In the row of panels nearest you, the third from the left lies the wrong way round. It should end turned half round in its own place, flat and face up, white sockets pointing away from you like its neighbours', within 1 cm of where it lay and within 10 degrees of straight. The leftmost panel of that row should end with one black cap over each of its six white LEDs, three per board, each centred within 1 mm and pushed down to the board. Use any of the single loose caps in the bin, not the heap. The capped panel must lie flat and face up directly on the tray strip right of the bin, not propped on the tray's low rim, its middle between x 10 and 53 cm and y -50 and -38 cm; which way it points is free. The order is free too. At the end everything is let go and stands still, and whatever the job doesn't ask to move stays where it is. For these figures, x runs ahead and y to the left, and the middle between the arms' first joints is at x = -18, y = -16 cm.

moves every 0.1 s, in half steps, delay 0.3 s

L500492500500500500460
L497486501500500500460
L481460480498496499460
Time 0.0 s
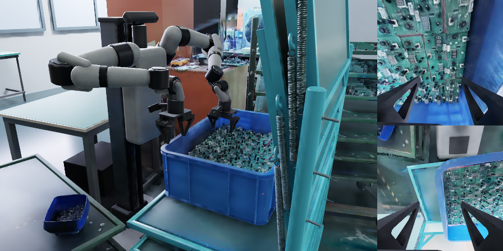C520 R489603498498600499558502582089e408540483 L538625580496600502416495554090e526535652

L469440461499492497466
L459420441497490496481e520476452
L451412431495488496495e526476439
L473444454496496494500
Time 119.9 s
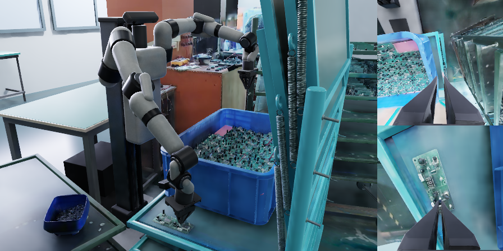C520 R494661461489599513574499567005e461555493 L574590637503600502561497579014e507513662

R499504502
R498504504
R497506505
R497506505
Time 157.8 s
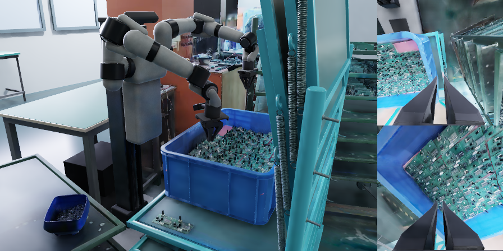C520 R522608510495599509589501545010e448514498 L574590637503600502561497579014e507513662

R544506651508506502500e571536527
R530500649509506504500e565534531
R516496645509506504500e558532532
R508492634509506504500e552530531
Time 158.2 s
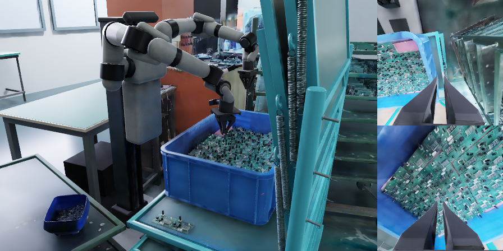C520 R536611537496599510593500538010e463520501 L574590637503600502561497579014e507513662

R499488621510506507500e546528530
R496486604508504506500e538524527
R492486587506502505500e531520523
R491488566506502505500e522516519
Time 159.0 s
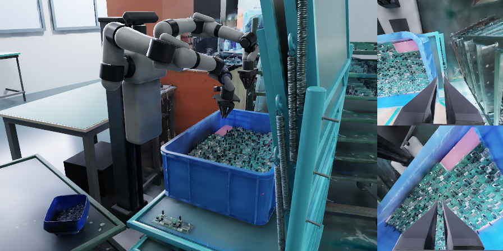C520 R538608576491598518596504529010e479529511 L574590637503600502561497579014e507513662

R500496509
R500496509
R502496510
R503496508
R500498504
hold
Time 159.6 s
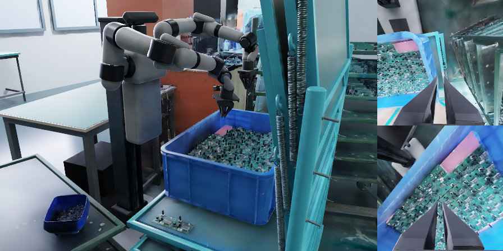C520 R538608577491598518596504529010e479529512 L574590637503600502561497579014e507513662

hold
R506508505e506508505
R520526518500502500500e521528516
R537550539499504502500e539552538
R547568560499506502500e550570559
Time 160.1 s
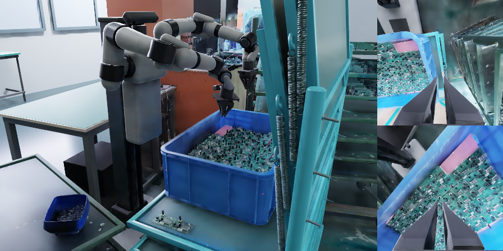C520 R538608578490598519595504530010e480530513 L574590637503600502561497579014e507513662

R543574582501504503500e550578577
R536570597501502503500e545576587
R529558599501504503500e536564592
R522540594500504500500e526548587
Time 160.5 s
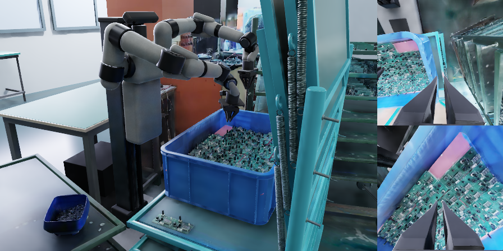C520 R546618587491598520597504525010e487540521 L574590637503600502561497579014e507513662

R515524577500502500500e515532571
R507512547e507518545
R501506516e502508519
R500506496
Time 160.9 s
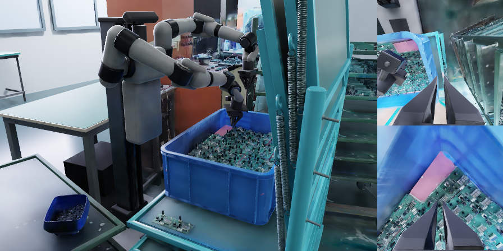C520 R553628605491597522598504521010e493551536 L574590637503600502561497579014e507513662

R500508491
R502506492
R502506492
R501506489
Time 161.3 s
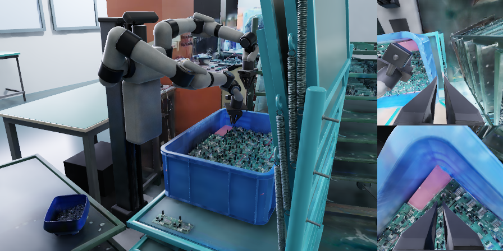C520 R553628610491597523598505521010e494553541 L574590637503600502561497579014e507513662

R499506493
R499502497
hold
hold
R502504496
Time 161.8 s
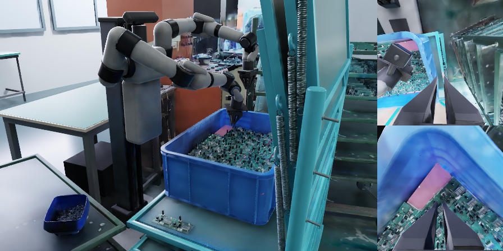C520 R553629609491597521598505521010e494553541 L574590637503600502561497579014e507513662

R503508495
R503510495
R502510496
R504508497503500499500
R505508498
R504508500
R504508502
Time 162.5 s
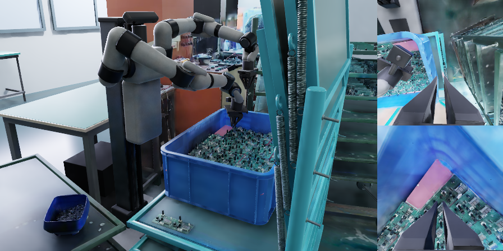C520 R554630608490597521598505520010e494554541 L574590637503600502561497579014e507513662

R502508505
R503510504
R504504506e498514499
R503500508e498510499
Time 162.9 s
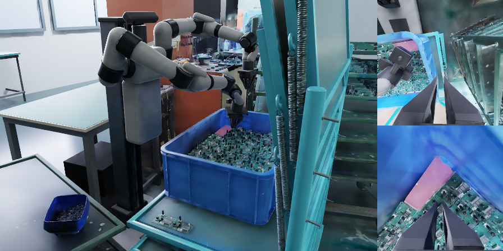C520 R554632606490597521598506520010e494555541 L574590637503600502561497579014e507513662

R500496509
R501494507
R501494507
R501494507
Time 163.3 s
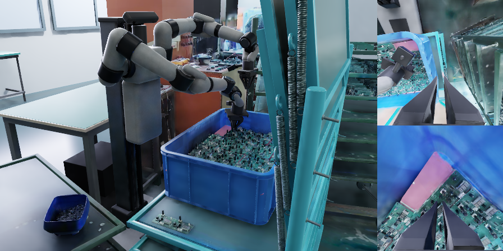C520 R554634606491598520598505520010e494557541 L574590637503600502561497579014e507513662

R502494505
R502496505
hold
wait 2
R498502504
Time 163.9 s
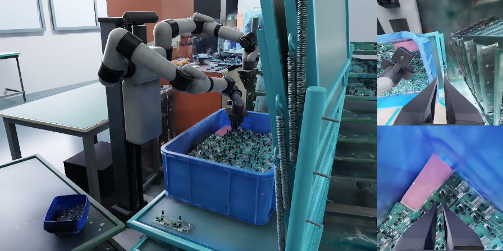C520 R554634606491597521598505520010e494557541 L574590637503600502561497579014e507513662

R497504505
R496506509
R497508507
R498508504
R500512496
R500510496
R500508496
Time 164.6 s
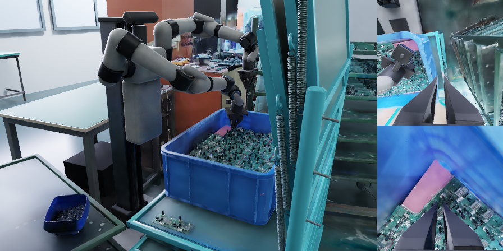C520 R554633609491597522598505521010e494557542 L574590637503600502561497579014e507513662

R500506496
R502506496
R501506498
hold
hold
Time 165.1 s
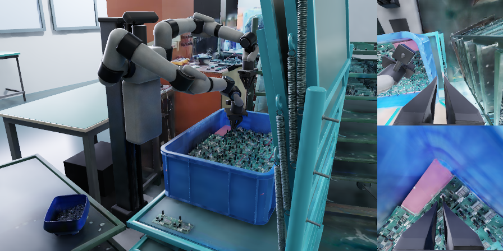C520 R554634608491597522598505520010e494557542 L574590637503600502561497579014e507513662

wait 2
R502502496
R501504494
R502504492
R501506494
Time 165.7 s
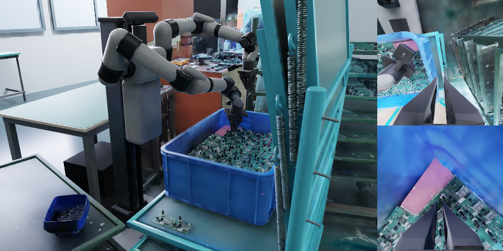C520 R554635608491597522598505520010e494557542 L574590637503600502561497579014e507513662

R501510494
R501512494
R500510496
R501506498e498512495
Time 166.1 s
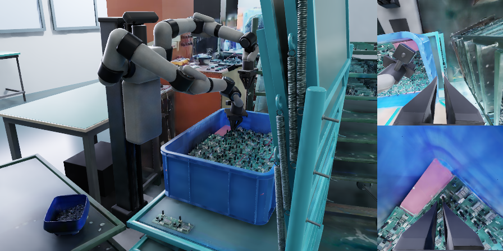C520 R554635608491597522598505521010e494558542 L574590637503600502561497579014e507513662

R501504498e498510495
hold
R500500500500500500500
hold
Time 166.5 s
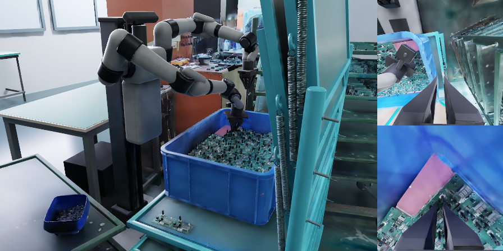C520 R554637607492597521598504521010e494559542 L574590637503600502561497579014e507513662

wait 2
R500500500500500500495
R500500500500500500495
R500500500500500500495
R500500500500500500495
R500500500500500500495
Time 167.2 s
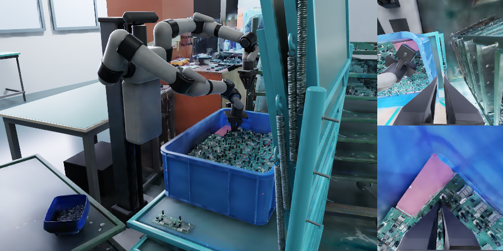C520 R554637607491597521598504521006e494559542 L574590637503600502561497579014e507513662

R500500500500500500505
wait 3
R501460498
R501420498
R496408476499490497500
R482424454497480496500
R474430424495474497500
R474418413495472497500
